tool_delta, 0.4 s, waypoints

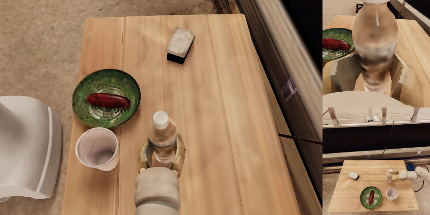R 8 542 200, 1 36 93, 100 -7 2, 65. Camera 685, 0 89 46, 100 0 0

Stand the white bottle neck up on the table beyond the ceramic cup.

R490492502493501511459
